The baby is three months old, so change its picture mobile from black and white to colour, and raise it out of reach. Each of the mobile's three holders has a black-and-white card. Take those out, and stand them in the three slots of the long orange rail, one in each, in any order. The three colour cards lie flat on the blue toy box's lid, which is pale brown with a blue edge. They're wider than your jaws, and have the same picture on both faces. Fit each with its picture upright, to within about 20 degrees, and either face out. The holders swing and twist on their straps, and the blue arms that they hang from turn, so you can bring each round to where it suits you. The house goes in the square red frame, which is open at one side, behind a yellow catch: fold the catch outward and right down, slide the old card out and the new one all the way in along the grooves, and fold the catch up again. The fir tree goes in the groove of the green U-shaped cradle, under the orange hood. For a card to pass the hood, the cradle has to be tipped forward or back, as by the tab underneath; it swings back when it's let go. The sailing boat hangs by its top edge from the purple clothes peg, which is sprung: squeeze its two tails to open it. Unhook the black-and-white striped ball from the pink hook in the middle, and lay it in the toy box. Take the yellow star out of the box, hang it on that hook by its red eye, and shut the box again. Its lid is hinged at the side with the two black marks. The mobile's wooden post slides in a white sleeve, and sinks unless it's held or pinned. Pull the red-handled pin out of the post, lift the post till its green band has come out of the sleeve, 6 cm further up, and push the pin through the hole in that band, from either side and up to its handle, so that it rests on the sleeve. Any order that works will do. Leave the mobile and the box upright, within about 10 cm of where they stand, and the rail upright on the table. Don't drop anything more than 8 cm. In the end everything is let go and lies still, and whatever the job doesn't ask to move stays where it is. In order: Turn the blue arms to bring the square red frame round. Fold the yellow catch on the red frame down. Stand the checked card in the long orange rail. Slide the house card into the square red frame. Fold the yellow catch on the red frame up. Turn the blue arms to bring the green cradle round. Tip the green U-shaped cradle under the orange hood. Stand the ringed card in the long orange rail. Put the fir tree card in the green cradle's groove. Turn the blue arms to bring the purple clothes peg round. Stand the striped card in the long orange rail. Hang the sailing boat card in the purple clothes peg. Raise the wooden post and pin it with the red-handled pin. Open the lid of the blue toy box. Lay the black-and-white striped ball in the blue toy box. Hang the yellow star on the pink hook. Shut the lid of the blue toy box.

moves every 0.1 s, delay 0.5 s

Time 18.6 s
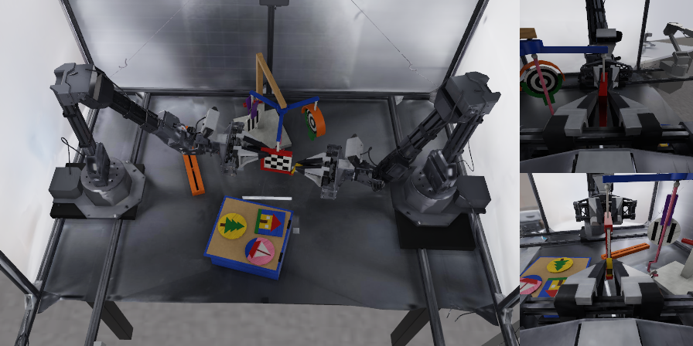C555 R524756431402503519519501598008 L506743435599500487487500401011

R502514499501499497500 L499503501
R503507500500499498522 L499503501
R503506500500499498522 L499502501
R503504500500500498514 L499502501
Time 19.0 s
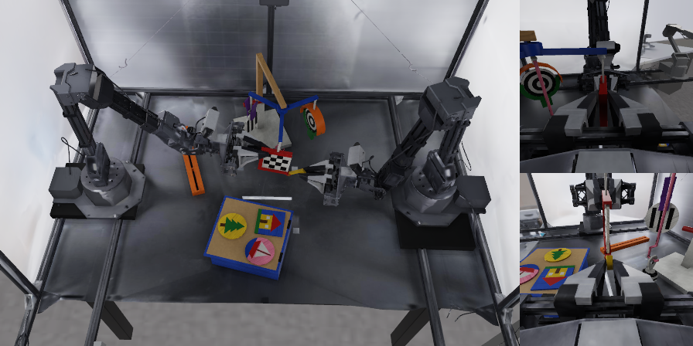C555 R526765431402505519519500598008 L506742434599499487487500401011

R503504502 L499502501
R503504502 L499503501
R503503501 L499503501
R503503502 L499503501
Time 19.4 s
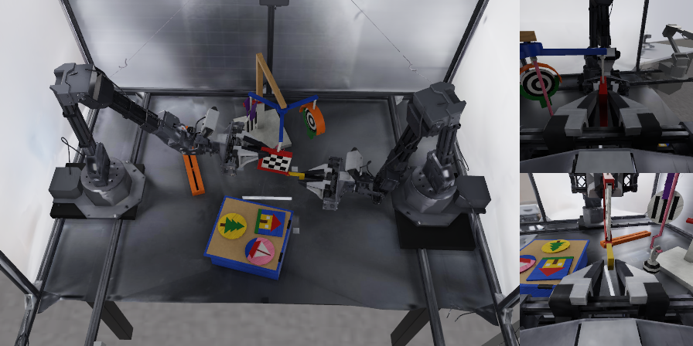C555 R526768430402506518518500598028 L506742434599499487487500401011

R500487502500500501500 L499502501
R496471503500500503500 L499503501
R494458504501500505500 L499502501
R493456505501500506500 L499502501
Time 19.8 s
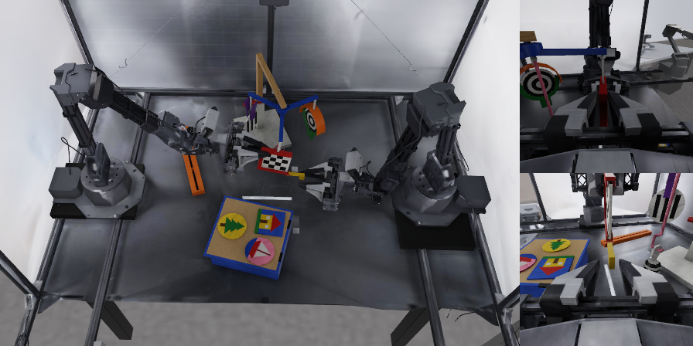C555 R526768430402507518518500598029 L506742434599499487487500401011

R496471505500501504500 L499502501
R498487504 L499502501
R500497503 L499503501
R500499503 L500502501
R500500503 L500502501
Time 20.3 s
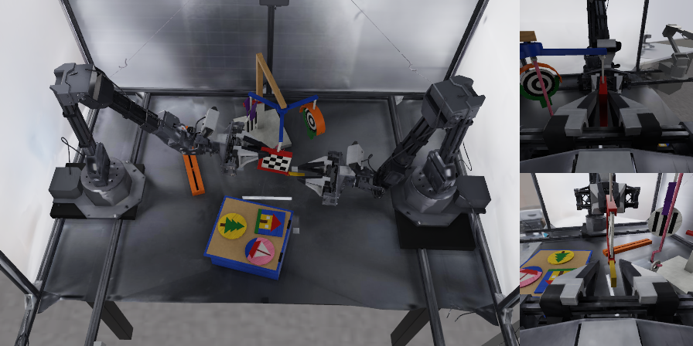C555 R524756430401501517517500599029 L506742434599499487487500401011

R500499504 L500502501
R500499503 L500502501
R500499503 L500502501
R500499503 L500502501
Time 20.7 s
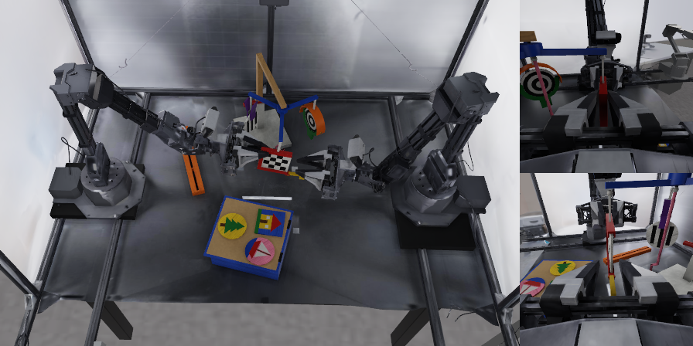C555 R523753430402500517517501598029 L506742434599499487487500401011

R500500503 L499503501
R500499503 L500502501
R500499503 L500502501
R500499503 L500502501
R494501506501499506500 L500502501
R488502509501497510500 L500502501
R490503509501498509500 L499503501
R490501506501498506500 L499503501
R490501503500498503500 L499503501
R490501503 L500502501
R494501505 L500502501
R495502503 L500502501
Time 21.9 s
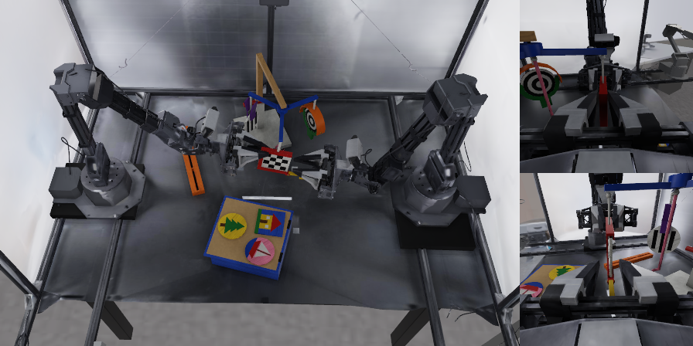C555 R520753433402491516516501599029 L506742434599499487487500401011

R493502503 L500502501
R492501503 L500502501
R492501504 L500502501
R495502504 L500502501
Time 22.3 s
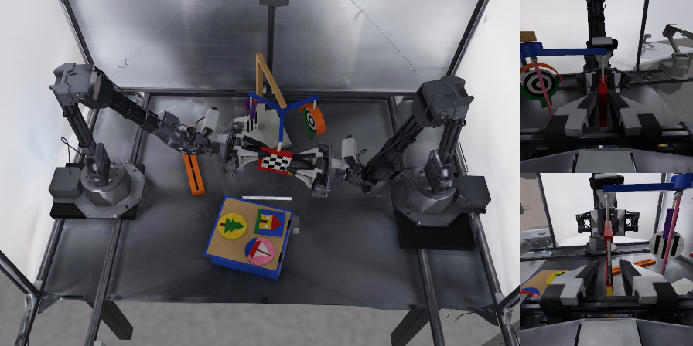C555 R517752432402488513513501599029 L506742434599499487487500401011

R498502504 L500502501
R500502503 L500502501
R500502503 L500502501
R500501503 L500502501
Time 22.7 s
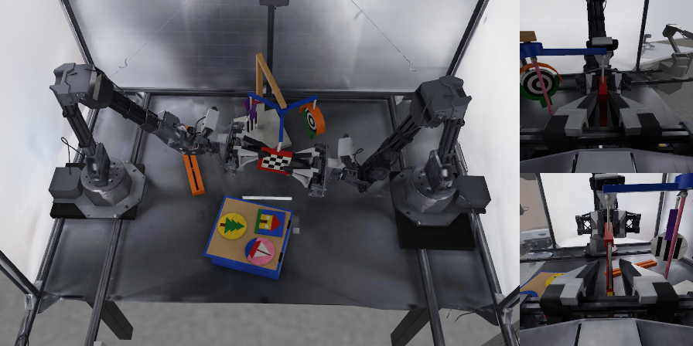C555 R515752432402488513513501599029 L506742434599499487487500401011

R500501503 L500502501
R500501503 L500502501
R500501503 L500502501
R501502503 L500502501
R501502503 L500502501
R501502502 L500502501
R500501502 L500502501
R501502502 L500502501
R500501502 L500502501
R501502502500501500471 L500502501
R501502502500501500471 L500502501
R501501502500500500484 L500502501
R501501502 L499502501
R501501502
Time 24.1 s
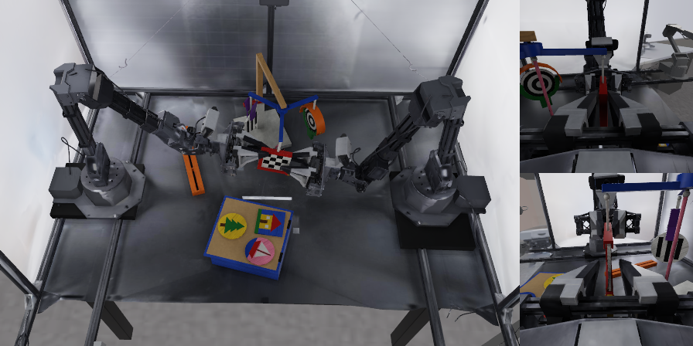C555 R514752433402488513513501599029 L506742434599499487487500401011

R501501502 L500502501
R501501502 L500502501
R501501502 L500502501
R501501502 L500502501
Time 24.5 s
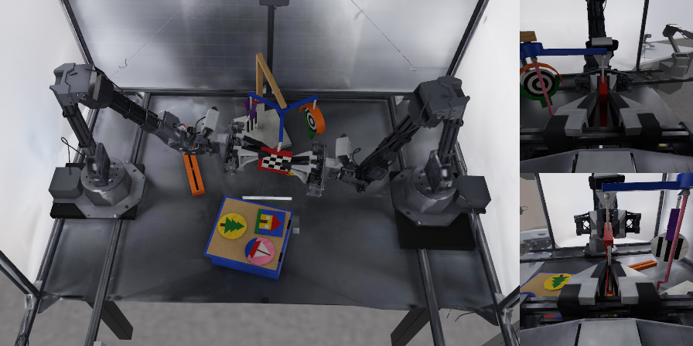C555 R514752433402488513513501599004 L506742434599499487487500401011

R500501502 L500502501
R501501502 L500502501
L500502501
R501501502 L500502501
L500502501
R501501502 L500502501
R501501502 L500502501
R501501502 L500502501
R500501502 L500502501
R500501502 L500502501
R508501500 L500502501
R514502497 L500502501
R521502498
R525502497
R533503496 L500502501
R539505495 L500502500
R542505495
R543506495 L500502501
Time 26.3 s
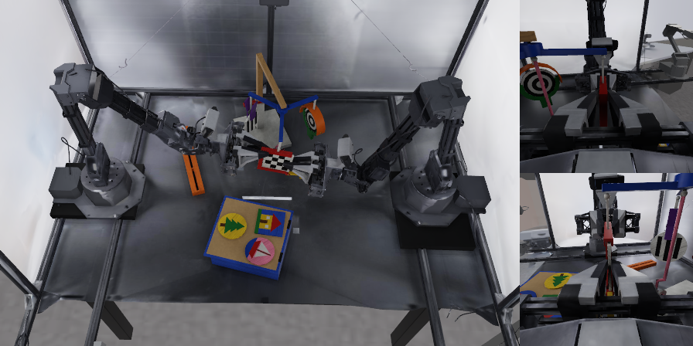C555 R517753433402488513513501599004 L506742434599499487487500401011

R533503485500498499497
R521500476500496499497
R498495459501494496497 L500502500500500501540
R480491450503494493497 L500502500500500501540
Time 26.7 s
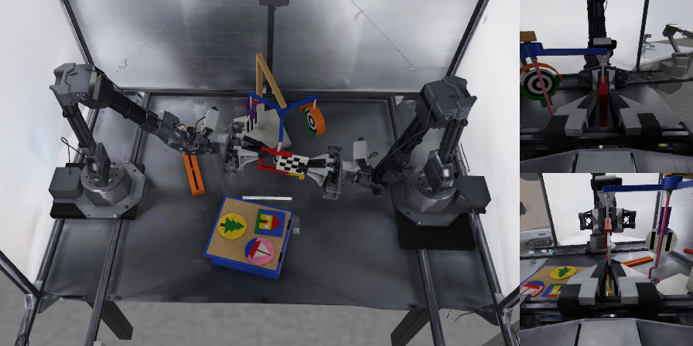C555 R528754431402487514514501599004 L506742434599499487487500401011

R469486442501494491497 L500501500500500500530
R467483440499494489497 L499500498500501500511
R479489460499496492497 L499499497
R492495481499498496497 L499500497
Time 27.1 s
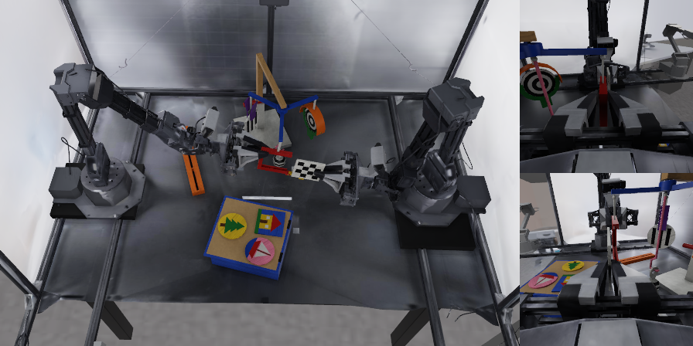C555 R535754423401489510510501599004 L506742435599500487487500401019

R498498495 L485499498
R500498497 L470498500
R500498496 L462496493500501498486
R500498496 L460496485500501497486
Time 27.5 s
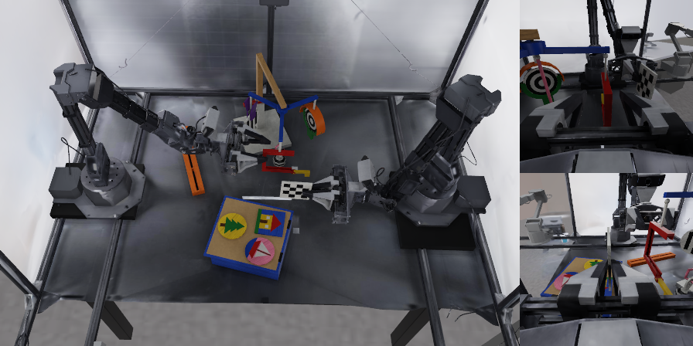C555 R525749405400500504504499600004 L506743436599500488488500401050

R500498496 L475501465501502497492
R500499496 L490505448501503498500
R500499496 L509507441500501499500
R500499496 L521510443499498500500
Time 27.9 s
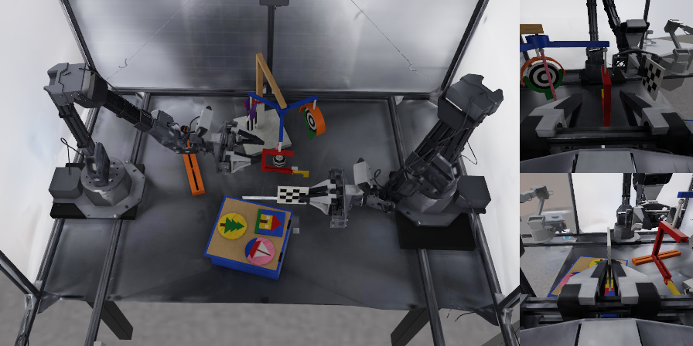C555 R524749405400501505505500600004 L498744436599501488488500401044

R501498496 L534508447498493500500
R500499496 L541506448498491500500
R500499497 L527503464499494500500
R500499497 L512498480
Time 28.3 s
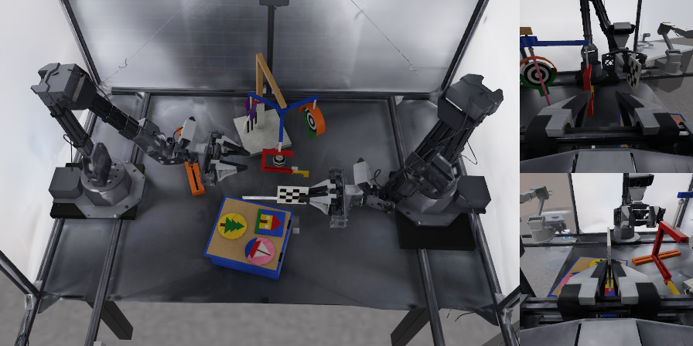C555 R524749405400501505505500600004 L493745423599500488488502401037

R500499497 L504496494
R500498497 L502495495
R500499497 L501495494
R501500498 L501495494
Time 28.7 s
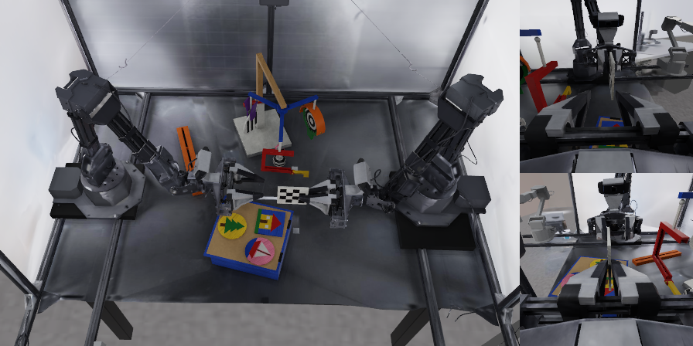C555 R524749404400501504504500600004 L504749407600501496496501400037

R501499498 L501494493
R501499498 L501495494
R501499498 L501494493
R501499498 L501494493
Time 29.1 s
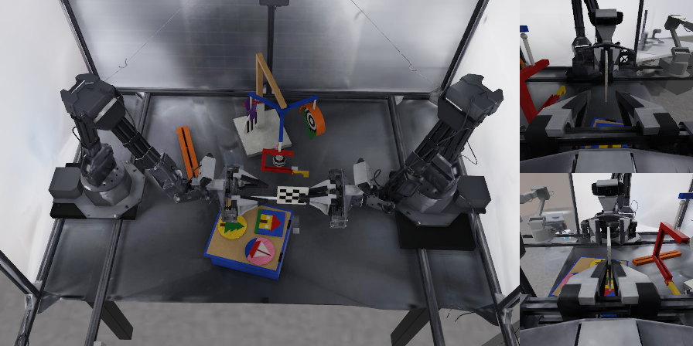C555 R524749404400500504504500600004 L505749407600502498498500400037

R501499498 L501494493
L501495493
L501494493
L501496495
L500497496
L500499497
L500499498
L500499497
L500499498
L499499498
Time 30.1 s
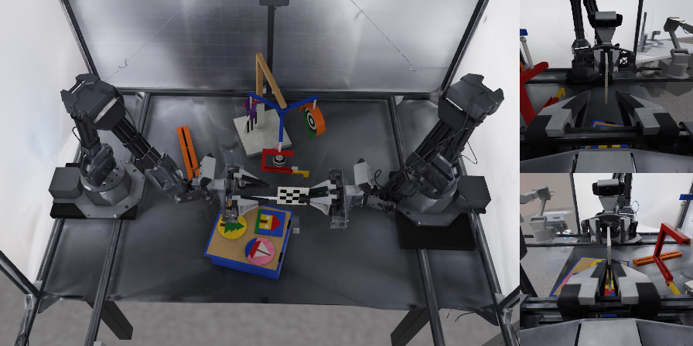C555 R524749404400500504504499600004 L506748406600501498498500400037

L499499498
hold
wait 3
L507498499500500502500
L513497498501500504500
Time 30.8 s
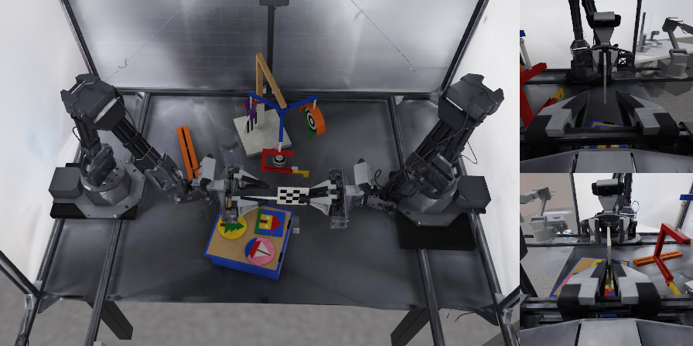C555 R524749404400500504504499600004 L505748405600500497497501400037

L515497498501500505500
L513497500500499504500
L512498503
L511498503
L511501504
L510501504
L510501504
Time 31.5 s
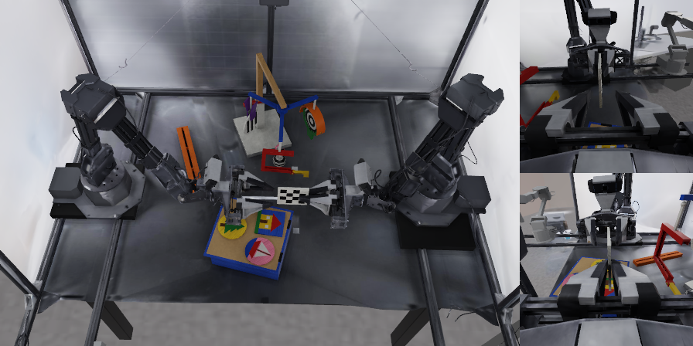C555 R524749404400500504504499600004 L509748403600505496496502400037

L508501503
L505501503
L503501503
L503500504
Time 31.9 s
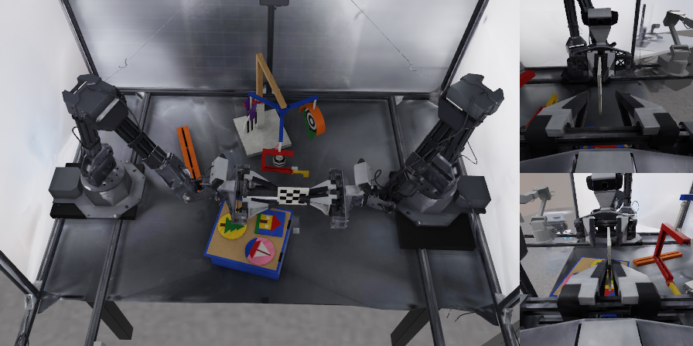C555 R524749404400500504504499600004 L512747403600506497497502400037

L502501504
L502501503
L502501503
L502501504
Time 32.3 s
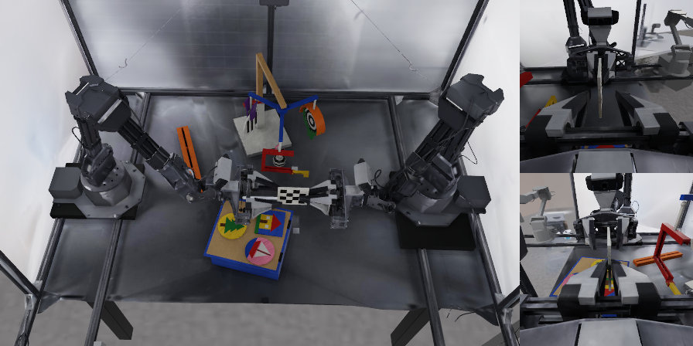C555 R524749404400500504504499600004 L514747403600506497497502400037

L502500503
L502501504
L502500504
L502500504
L502500504
L502500503
L502500503
L501501502
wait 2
L500500500500500500463
L500500500500500500463
L500501500500500500478
hold
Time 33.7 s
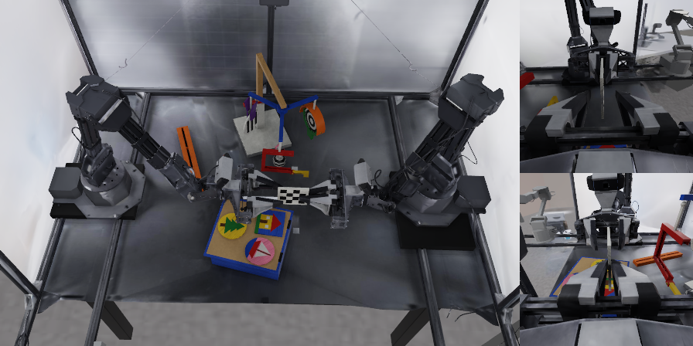C555 R524749404400500504504499600004 L514747404600506497497502400037

hold
hold
hold
hold
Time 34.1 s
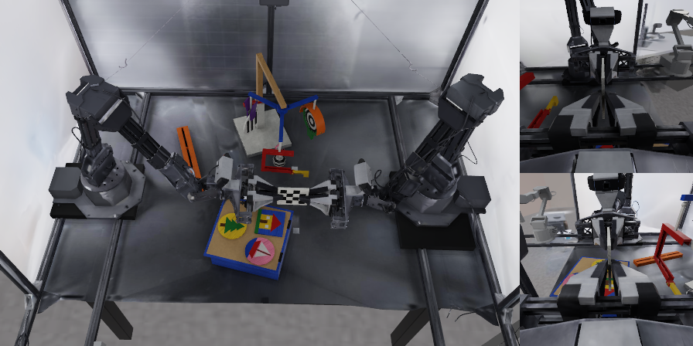C555 R524749403400500503503499600004 L514747404600506497497502400003

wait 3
R500500500500500500531
R500500500500500500531
R500500500500500500523
R500500500500500500505
hold
hold
L485499501501501501498
L472499503502501502498
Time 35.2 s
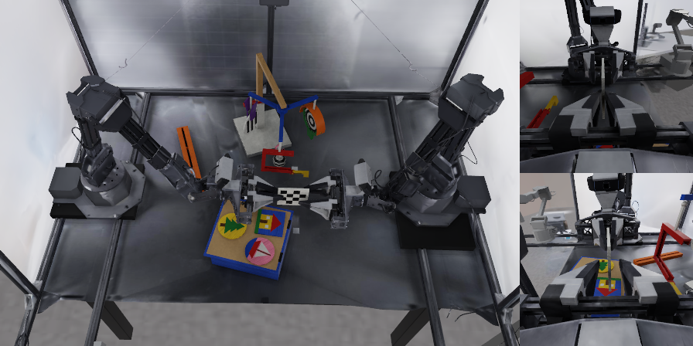C555 R524749403400500503503499600033 L514748404600506497497502400003

L465507514511505511498
L465514522519509520498
R486508496495495491507 L466521533523511525498
R472517494491490483507 L466526539525511527498
R464520495489489477500 L467526537523512525498
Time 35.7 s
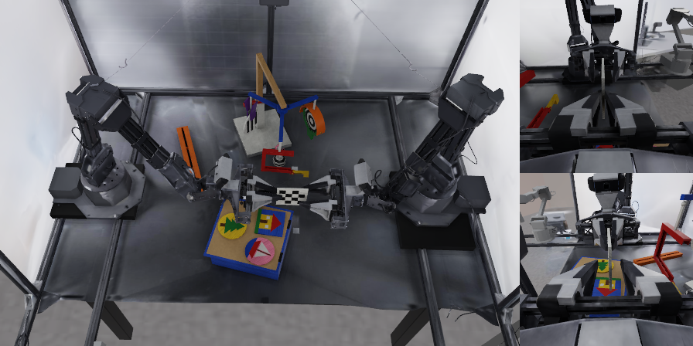C555 R524749403400500503503499600033 L511748405600508498497502400003

R464519495491489475500 L468525532521512523498
R467516493493489474500 L461526542524514526498
R469515494494490474500 L454529553527516531498
R470518498497493469500 L452526559523515531498
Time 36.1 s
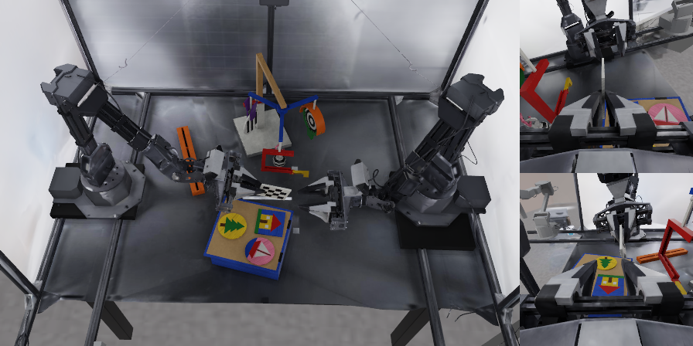C555 R520752402401511497497504600039 L501754415593534491481527405003

R470519502501495465500 L455519557518513528498
R476514503502498469500 L458511554513511525498
R482510507506500475500 L459508552510511524498
R484507510509504476500 L458505552507510523498
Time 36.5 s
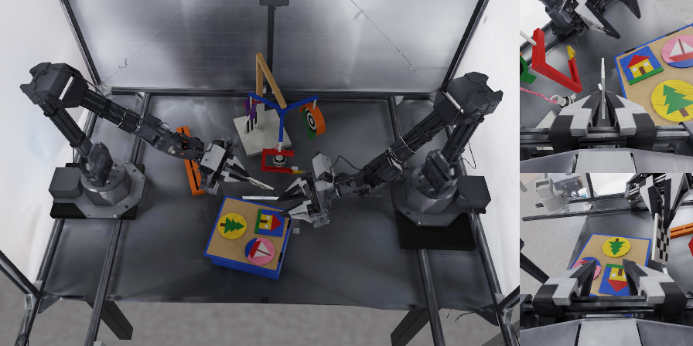C555 R509760400410540482488517598040 L488763429576565492454545423003

R483506512511508474500 L457504553505509522498
R484505515514512475500 L455505551502509521498
R484504517516515476500 L455504549500509520498
R490499509511510486500 L453503549499510519498
